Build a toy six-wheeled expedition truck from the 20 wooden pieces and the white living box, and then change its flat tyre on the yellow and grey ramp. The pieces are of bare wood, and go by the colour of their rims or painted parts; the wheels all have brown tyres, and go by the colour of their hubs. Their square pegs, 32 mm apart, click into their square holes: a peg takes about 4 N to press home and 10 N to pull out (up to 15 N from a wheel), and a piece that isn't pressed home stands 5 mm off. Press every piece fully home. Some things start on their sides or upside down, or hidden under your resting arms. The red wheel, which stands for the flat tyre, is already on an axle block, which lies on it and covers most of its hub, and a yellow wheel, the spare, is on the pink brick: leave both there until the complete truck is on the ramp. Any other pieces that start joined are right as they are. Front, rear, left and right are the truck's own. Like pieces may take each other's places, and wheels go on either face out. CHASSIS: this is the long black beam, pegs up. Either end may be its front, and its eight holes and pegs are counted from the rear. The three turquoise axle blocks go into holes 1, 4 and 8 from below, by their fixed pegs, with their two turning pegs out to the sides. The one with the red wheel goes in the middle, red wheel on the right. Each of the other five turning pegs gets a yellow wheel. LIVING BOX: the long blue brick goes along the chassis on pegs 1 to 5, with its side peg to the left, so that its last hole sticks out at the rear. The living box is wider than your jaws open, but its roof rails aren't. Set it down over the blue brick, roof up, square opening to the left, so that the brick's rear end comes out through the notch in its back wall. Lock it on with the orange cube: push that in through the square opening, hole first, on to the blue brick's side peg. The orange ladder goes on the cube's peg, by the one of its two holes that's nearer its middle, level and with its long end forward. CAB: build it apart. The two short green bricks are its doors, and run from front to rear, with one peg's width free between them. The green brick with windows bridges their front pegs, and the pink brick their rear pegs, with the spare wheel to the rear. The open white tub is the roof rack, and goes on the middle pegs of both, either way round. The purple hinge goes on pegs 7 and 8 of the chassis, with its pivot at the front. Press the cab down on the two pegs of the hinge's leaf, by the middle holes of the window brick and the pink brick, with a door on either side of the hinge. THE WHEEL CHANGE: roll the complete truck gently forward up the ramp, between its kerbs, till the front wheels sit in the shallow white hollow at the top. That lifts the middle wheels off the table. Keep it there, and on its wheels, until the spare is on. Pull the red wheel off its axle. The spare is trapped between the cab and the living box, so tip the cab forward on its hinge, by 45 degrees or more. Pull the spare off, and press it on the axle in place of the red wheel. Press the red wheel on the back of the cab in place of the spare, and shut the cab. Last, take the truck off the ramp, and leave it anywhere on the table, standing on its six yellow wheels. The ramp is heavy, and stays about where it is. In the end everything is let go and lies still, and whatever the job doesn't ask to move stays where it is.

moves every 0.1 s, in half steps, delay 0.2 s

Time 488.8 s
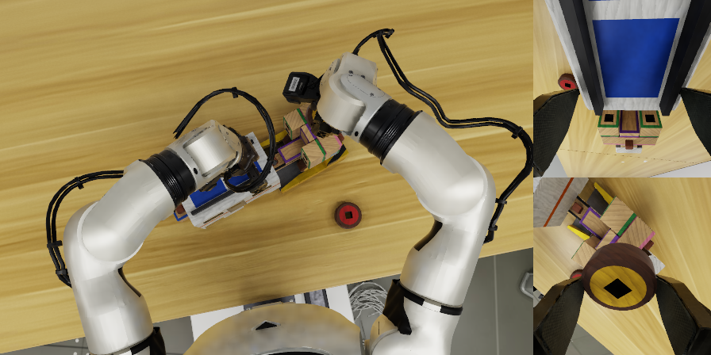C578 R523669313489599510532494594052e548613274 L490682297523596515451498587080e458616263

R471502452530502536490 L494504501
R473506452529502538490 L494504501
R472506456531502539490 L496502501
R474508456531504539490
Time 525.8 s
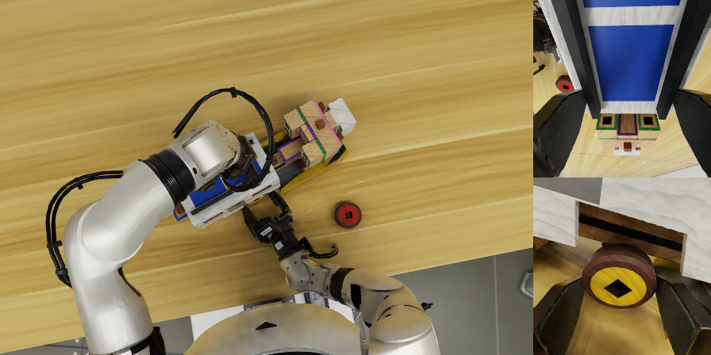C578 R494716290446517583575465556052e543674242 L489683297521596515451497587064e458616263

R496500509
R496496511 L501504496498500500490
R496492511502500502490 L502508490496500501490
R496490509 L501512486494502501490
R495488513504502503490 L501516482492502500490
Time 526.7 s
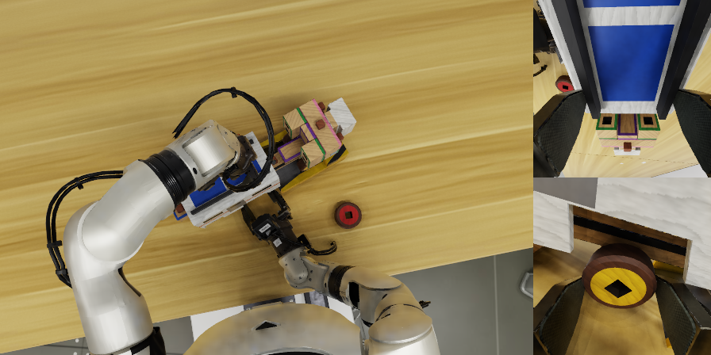C578 R493716291446517583575465556052e542674242 L489683297521596515451497587064e458616263

R496486511506502503490 L499514484492500500490
R496486511506500503490 L499514485492500500490
R496486511 L499514484492500500490
R496486511 L499514484492500500490
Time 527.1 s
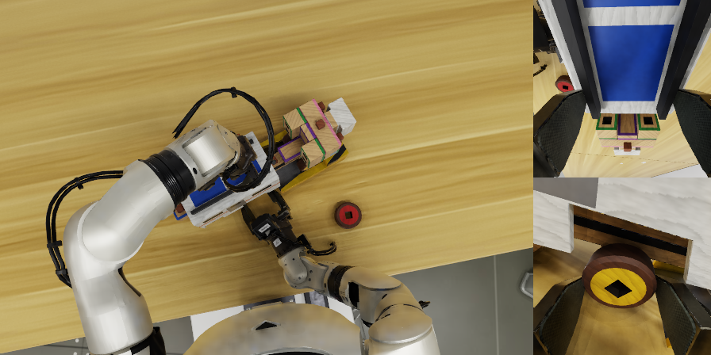C578 R493716291447517583575465556052e542674242 L489683297521596516451497587064e458616263

R496486511 L499514484492500500490
R496486511 L501514484492500500490
R498486512 L501514484492500500490
R496486511 L499514484492500500490
R496486511 L499514485492500500490
R498486512 L501514484492500500490
R495484515 L499516484492500500490
R493484517 L500518480492500500490
R492484519 L501516482492500500490
R490484519506500503490 L502518480491500502490
R490484519505502505490 L499516482490500500490
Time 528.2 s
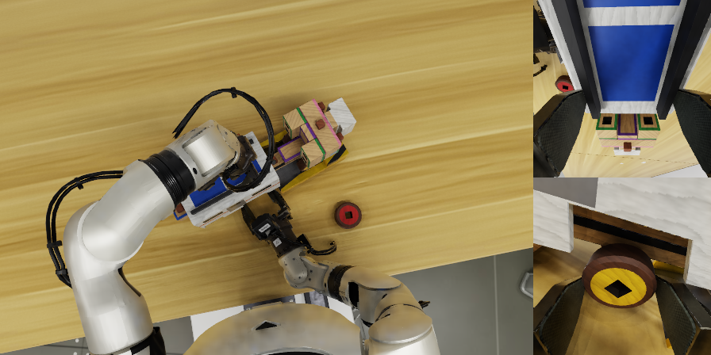C578 R493716291446517583575465556052e542674242 L489683297521596516451497587064e458616263

R490482519505502505490 L501516482490500500490
R493486513504500503490 L503512484492500500490
R497488507 L502510488494500501490
R498490502 L502506490496500499490
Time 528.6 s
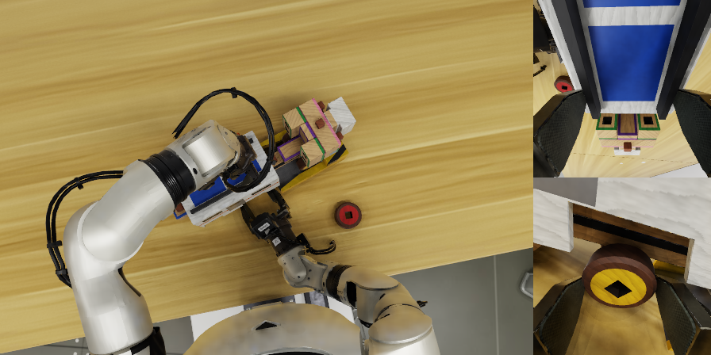C578 R493717292447517583575465555052e541674242 L489683298521596516451496587064e458616263

R500494498502500500490 L501504494
R503496494 L503502496498500500490
R502498490500498502490 L502500498
R502498492 L503502496
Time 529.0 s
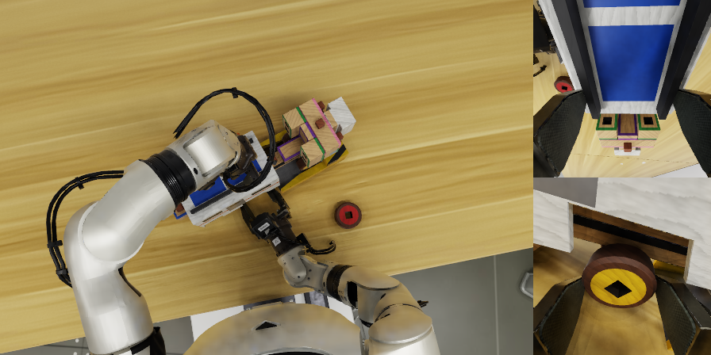C578 R493716292447517583575465556052e542674242 L489683298521597516451496587064e458616263

R500498492 L503502496
R499498494 L503502496
R501498494 L503502496
R499498494 L503502496
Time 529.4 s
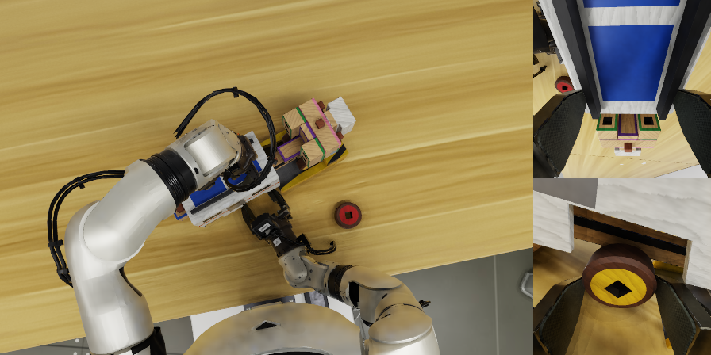C578 R493716291447517583575465556052e542674242 L489683298521597516451496587064e458616263

R499498494 L503502496
R499498494 L503502496
R499498496
hold
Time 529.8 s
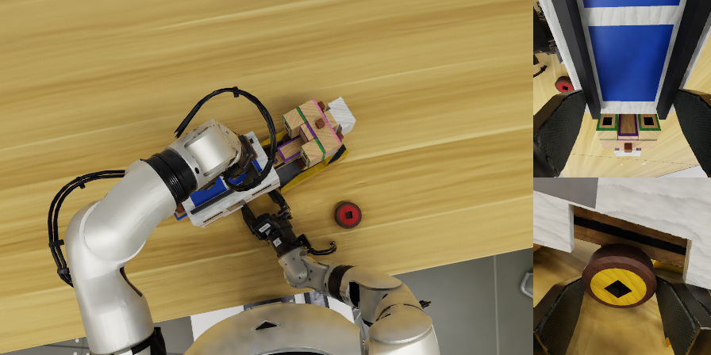C578 R493716291447517583575465556052e543674242 L489683297521597515451497587064e458616263

hold
hold
R498498498500500500514
R500498500500500500511
R498500500500500500508
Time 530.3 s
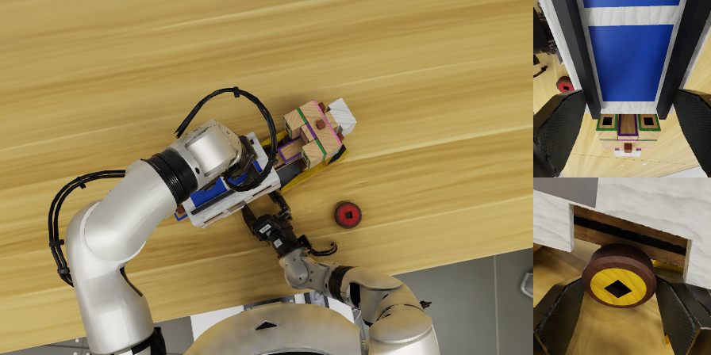C578 R494716291446517583575465556054e543674242 L490683297521597515451497587064e459616263

R501502504
R503502505
R503502505
R501502504
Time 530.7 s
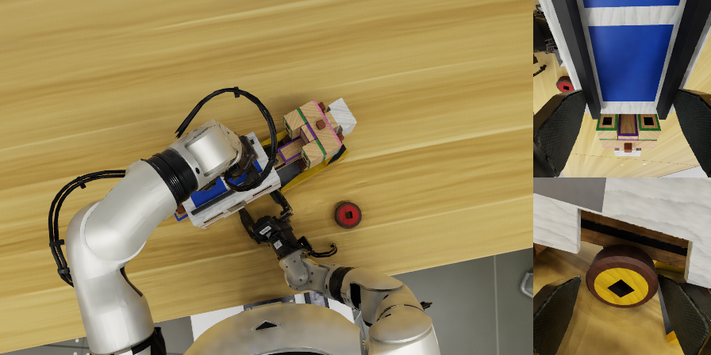C578 R493716290446516582575466556062e543674242 L490683297521597515451497587064e459616263

hold
hold
hold
hold
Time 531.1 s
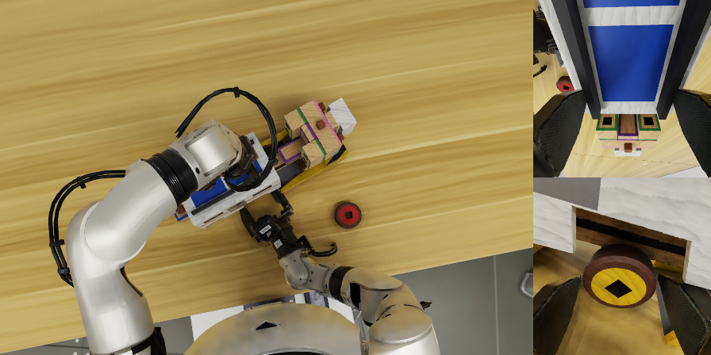C578 R494716291446517583575465556062e543674242 L490683297521597515451497587064e459616263

hold
R510500480
R520500459
R535498446493496497500
R547496444483494493500
R556490462472492488500
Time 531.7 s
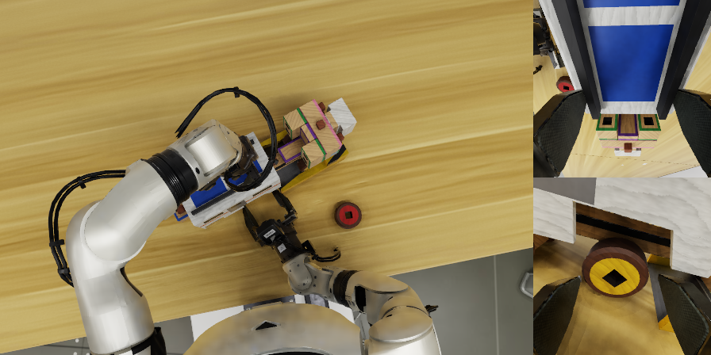C578 R497716288448517583576465555062e547673241 L490683297521597515451497587064e459616263

R554488474462492487500
R556490482456492485500
R554490482456492485500
R558492485456494485500
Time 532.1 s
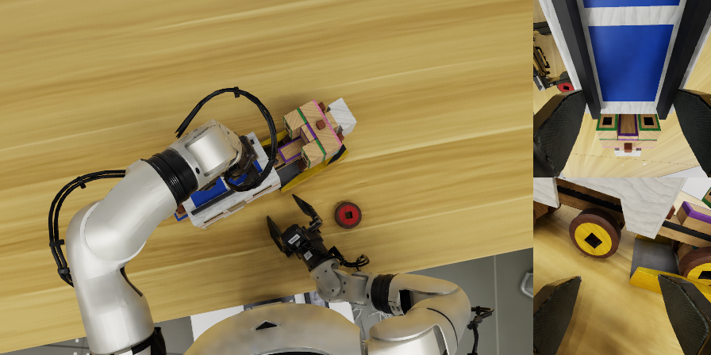C578 R509714283447534577571467563062e562666241 L490683297521597515451497587064e459616263

R560492485454494485500
R564492486454494485500
R565490488456494485500
R541494488471496490500
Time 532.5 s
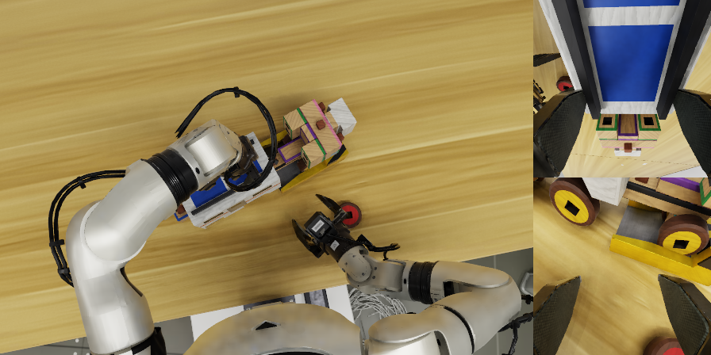C578 R520712282449558563565477573062e573654245 L490683297521597515451497587064e459616263

R537494489473498491500
R538494491473496491500
R547492497474498489500
R529498495483500493500
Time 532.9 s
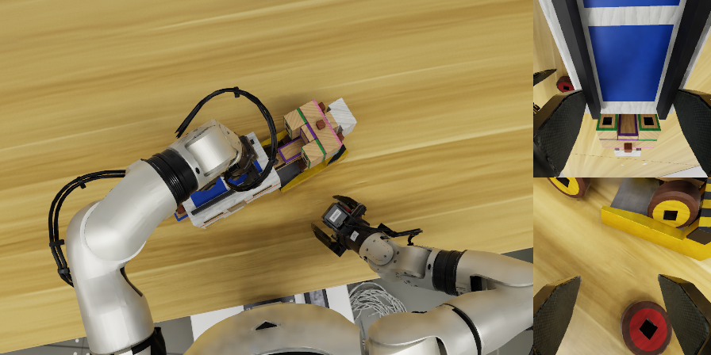C578 R530711282452574548561488579062e578643247 L490683297521597515451497587064e459616263

R525498497485500493500
R527496499487498493500
R529494499487500493500
R527496499489500494500
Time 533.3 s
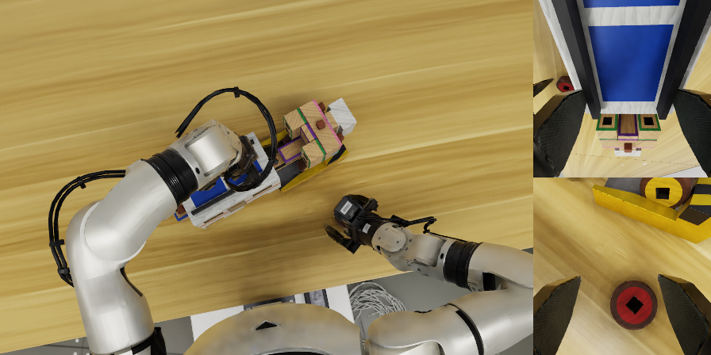C578 R534710281455580539559494581062e579637248 L490683297521597515451497587064e459616263

R526498501491500494500
R526496503491500494500
R528496503491500492500
R524496503493502493500
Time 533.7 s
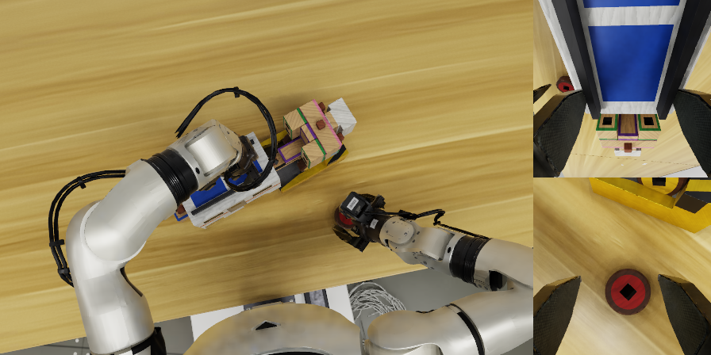C578 R537710280455583534558498582062e579635248 L490683297521597515451497587064e459616263

R518498503497502495500
R513498505
R511498506
R511498506
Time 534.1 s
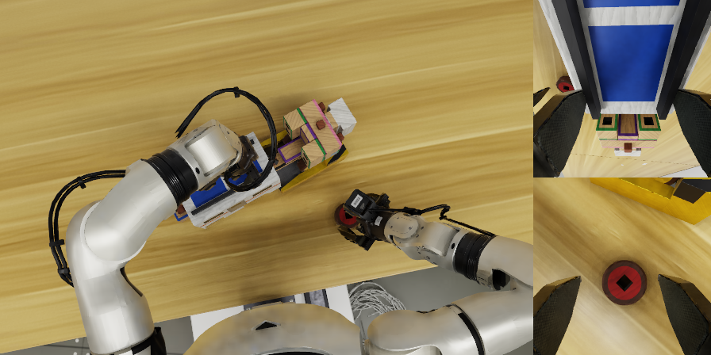C578 R539709280457585530557500582062e579633248 L490683297521597515451497587064e459616263

R511498506
R507498503
R506500501
hold
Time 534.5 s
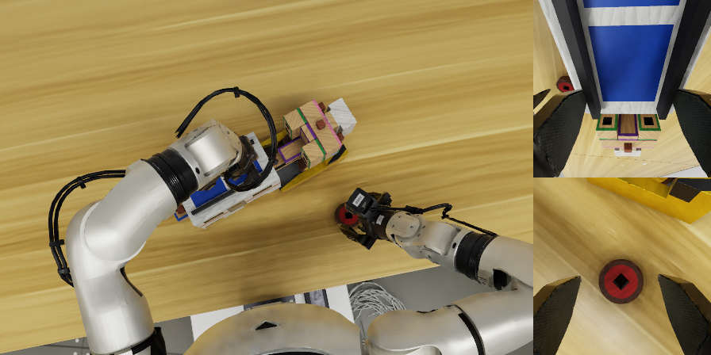C578 R540709281458585531558499582062e579633248 L490683297521597515451497587064e459616263

hold
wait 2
R500522500500500500507
R500540500498502500507
R500542500
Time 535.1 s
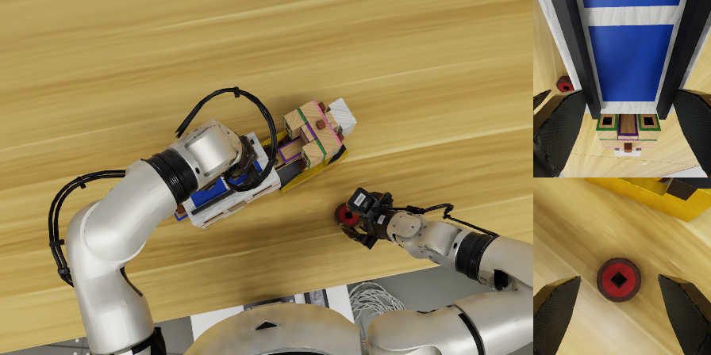C578 R540710281458585531558499581065e579634248 L490683297521597515451497587064e459616263

R502538498
R503532496
R503530496
R503520496
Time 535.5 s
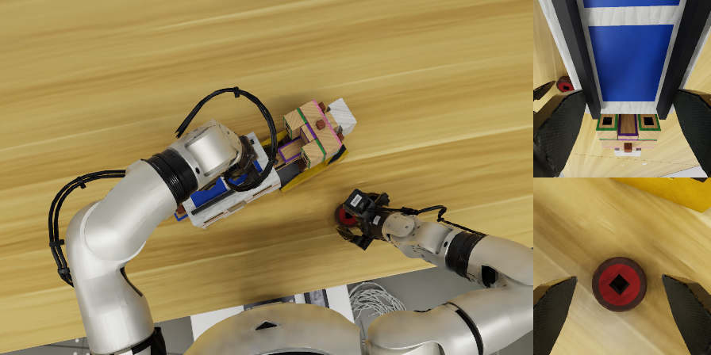C578 R540716281458585531559500580068e578639249 L490683297521597515451497587064e459616263

R500518498
R499518496
R497520495
R499520494
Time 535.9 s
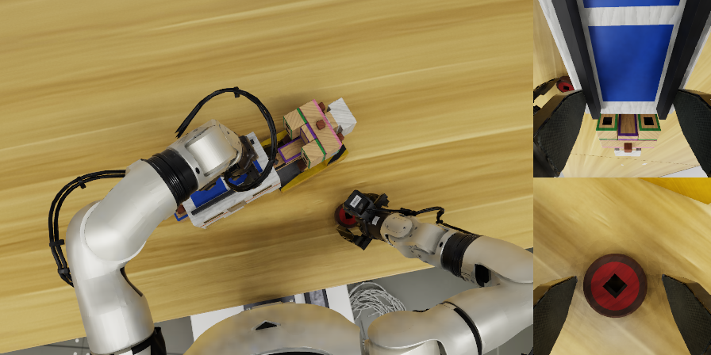C578 R540720281459585531560499580068e577642249 L490683297521597515451497587064e459616263

R499520494
R499514496
R497508495
R497504493
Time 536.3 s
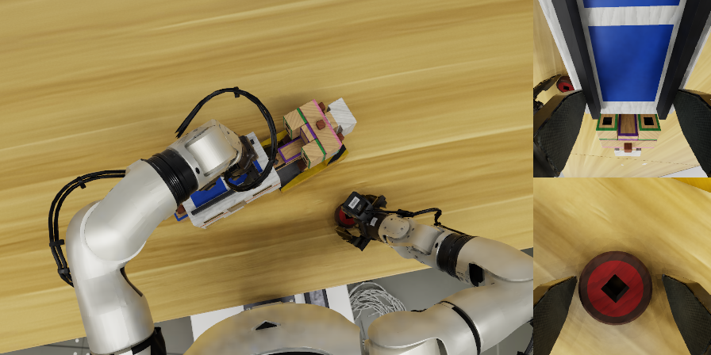C578 R540722281459586531560499580068e577644249 L490683297521597515451497587064e459616263

R497504493
R497504493
R497504493
R499504496
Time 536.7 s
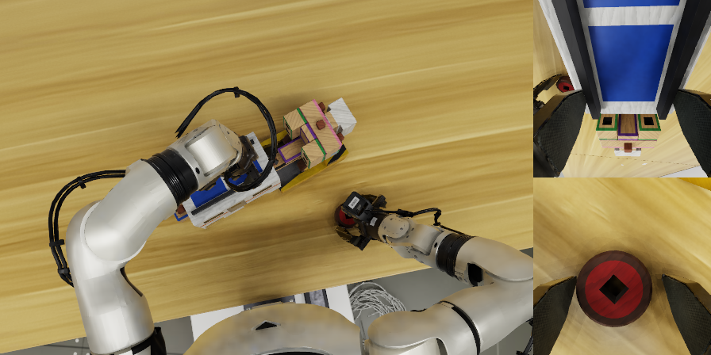C578 R540723281459586531560499580068e576644249 L490683297521597515451497587064e459616263

hold
hold
hold
R500500500500500500460
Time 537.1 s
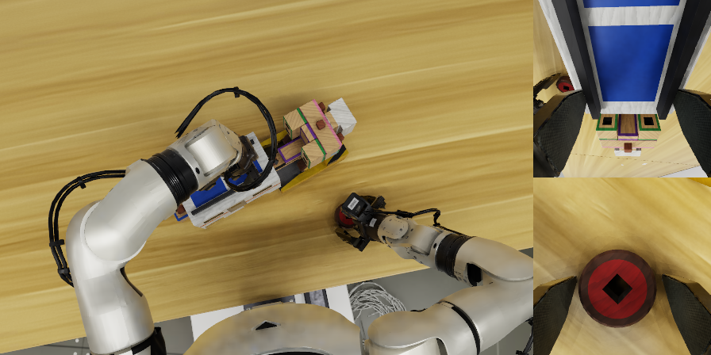C578 R540723281459586531559499581068e576644249 L490683297521597515451497587064e459616263

R500500498500500500460
R500500498500500500460
R500500498500500500460
R500500498500500500460
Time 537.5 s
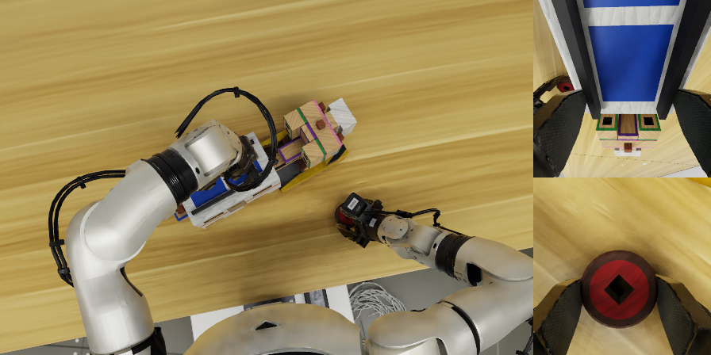C578 R540723281458585531559499581051e576644249 L490683297521597515451497587064e459616263

R500500498500500500460
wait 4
R500472502
R500442502
R489410516500494500490
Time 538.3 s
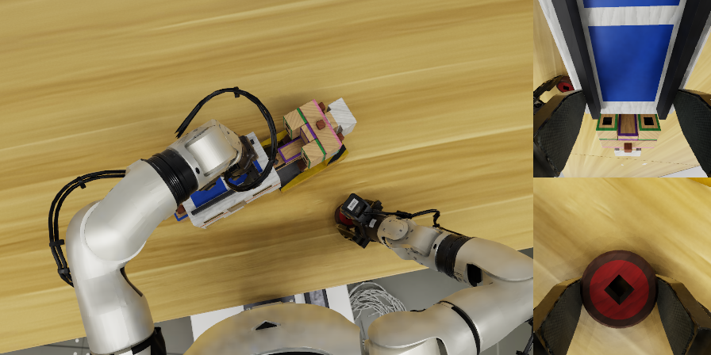C578 R540722280459586530558499581051e577642249 L490683297521597515451497587064e459616263

R476394530502490500490
R471390535500486500490
R469390533498484500490
R468392541500482500490
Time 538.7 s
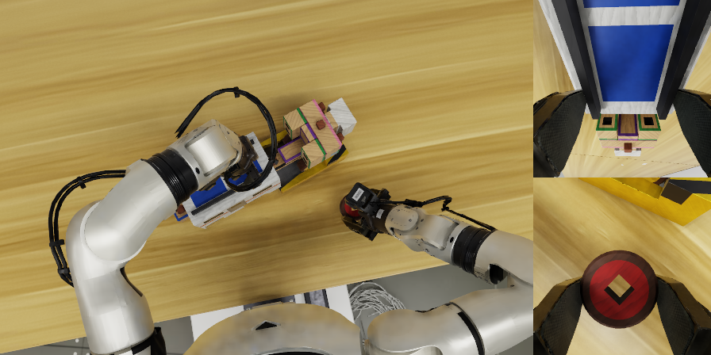C578 R539705285459586529554497584051e578632250 L490683297521597515451497587064e459616263

R467394543500480498490
R467398553500476498490
R468402561501474496490
R474432560501480496490
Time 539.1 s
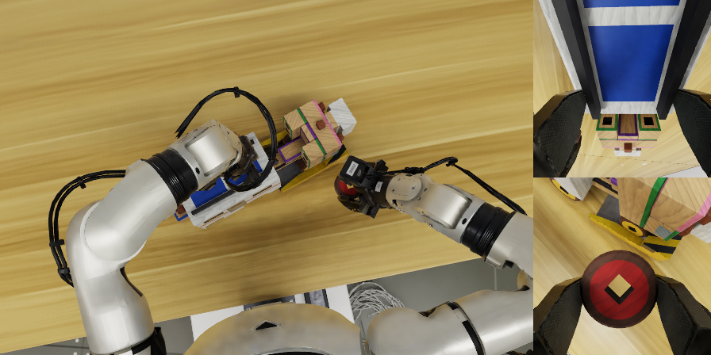C578 R533687292456587523541497591051e577624253 L490683297521597515451497587064e459616263

R482460552503486496490
R488476540505492497490
R489476539506492499490
R490480533506492499490
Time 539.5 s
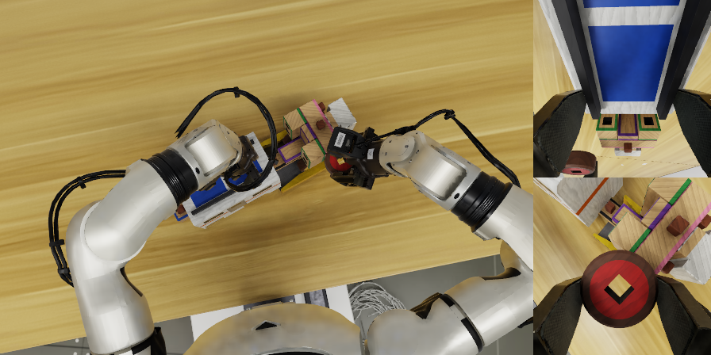C578 R529679299456588516531498595051e574623258 L490683297521597515451497587064e459616263

R490482529506494501490
R489482526506494501490
R485480528506494501490
R485478528506494501490
